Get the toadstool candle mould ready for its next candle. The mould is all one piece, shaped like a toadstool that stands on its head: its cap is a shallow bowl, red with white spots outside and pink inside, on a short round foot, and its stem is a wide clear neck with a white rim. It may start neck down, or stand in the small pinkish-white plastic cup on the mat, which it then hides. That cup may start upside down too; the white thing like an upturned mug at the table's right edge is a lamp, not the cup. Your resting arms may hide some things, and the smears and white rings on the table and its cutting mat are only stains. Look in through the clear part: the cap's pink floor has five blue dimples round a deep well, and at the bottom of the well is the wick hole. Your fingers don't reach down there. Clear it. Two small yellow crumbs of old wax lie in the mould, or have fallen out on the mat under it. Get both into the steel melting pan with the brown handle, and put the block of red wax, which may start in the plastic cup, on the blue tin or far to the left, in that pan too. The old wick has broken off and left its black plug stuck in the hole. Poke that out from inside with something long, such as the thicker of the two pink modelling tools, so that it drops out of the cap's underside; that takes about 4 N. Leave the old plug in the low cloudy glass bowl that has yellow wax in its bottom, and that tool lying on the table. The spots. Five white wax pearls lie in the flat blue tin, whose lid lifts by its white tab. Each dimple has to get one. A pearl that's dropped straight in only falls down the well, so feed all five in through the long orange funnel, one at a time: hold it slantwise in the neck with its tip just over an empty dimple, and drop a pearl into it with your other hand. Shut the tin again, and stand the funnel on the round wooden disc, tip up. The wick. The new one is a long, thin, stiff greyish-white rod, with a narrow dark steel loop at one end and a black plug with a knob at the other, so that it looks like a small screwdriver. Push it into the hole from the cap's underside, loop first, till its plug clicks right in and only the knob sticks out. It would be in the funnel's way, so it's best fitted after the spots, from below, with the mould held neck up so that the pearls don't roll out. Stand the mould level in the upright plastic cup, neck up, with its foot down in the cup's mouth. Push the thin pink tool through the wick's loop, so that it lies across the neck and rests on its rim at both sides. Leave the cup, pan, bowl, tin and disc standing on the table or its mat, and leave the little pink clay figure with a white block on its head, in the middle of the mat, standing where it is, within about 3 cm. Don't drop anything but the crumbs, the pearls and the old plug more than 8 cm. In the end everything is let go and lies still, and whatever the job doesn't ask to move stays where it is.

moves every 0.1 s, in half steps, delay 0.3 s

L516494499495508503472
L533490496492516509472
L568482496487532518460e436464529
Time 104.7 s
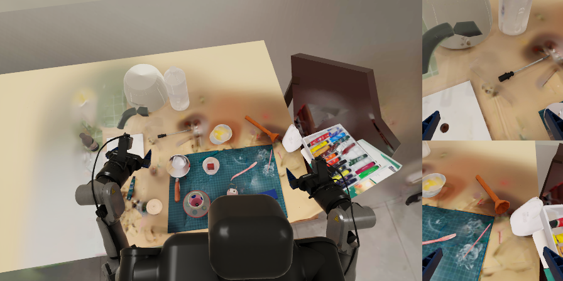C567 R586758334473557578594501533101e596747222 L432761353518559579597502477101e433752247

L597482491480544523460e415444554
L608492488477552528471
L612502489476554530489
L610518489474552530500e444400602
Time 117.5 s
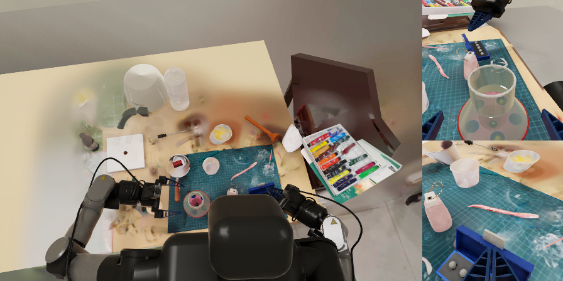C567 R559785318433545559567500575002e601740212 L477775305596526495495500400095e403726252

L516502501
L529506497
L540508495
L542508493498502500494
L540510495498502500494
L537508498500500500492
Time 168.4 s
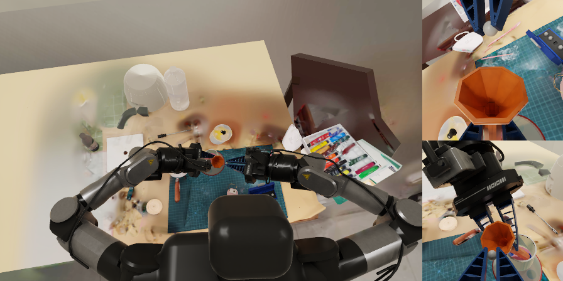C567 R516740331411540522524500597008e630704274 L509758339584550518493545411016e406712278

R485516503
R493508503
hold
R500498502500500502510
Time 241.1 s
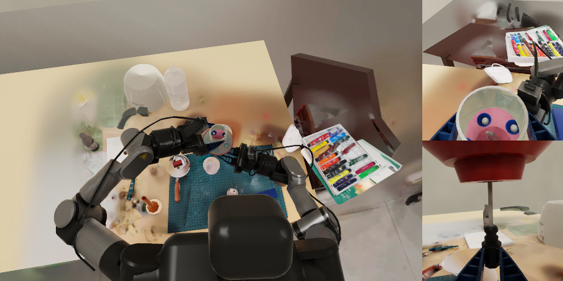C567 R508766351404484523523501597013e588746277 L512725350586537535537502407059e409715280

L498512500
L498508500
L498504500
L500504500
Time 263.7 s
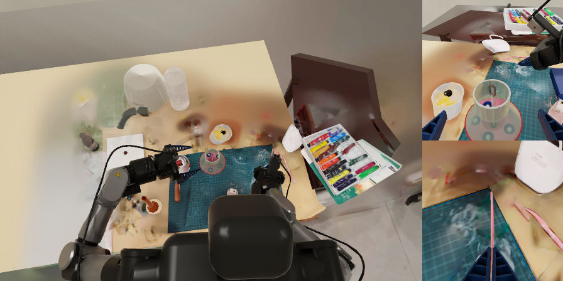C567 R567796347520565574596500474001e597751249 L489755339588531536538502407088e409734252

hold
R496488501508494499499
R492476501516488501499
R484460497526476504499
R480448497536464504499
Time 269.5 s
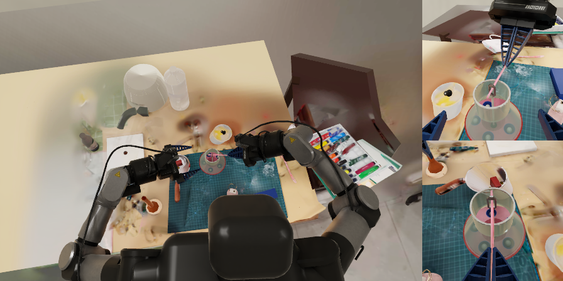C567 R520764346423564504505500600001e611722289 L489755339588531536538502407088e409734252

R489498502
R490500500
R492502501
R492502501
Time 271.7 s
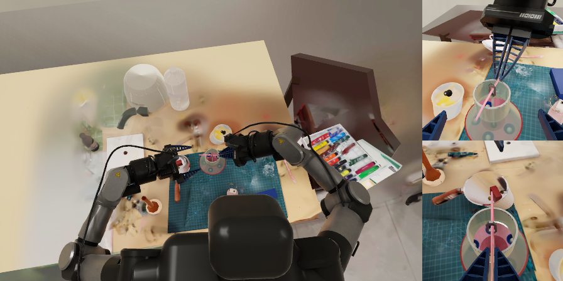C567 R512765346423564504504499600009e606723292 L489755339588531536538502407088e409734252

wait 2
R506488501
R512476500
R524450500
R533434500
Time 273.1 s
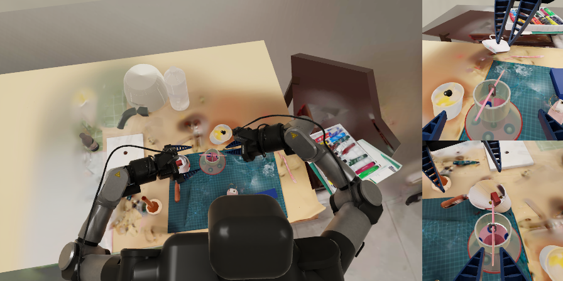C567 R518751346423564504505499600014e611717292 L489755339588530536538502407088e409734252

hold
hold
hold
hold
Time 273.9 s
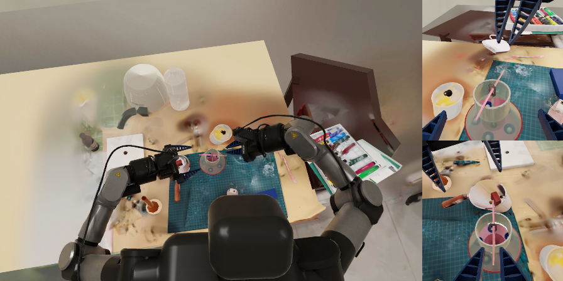C567 R518751346423564504504499600014e611717292 L489755339588530536538502407088e409734252

done
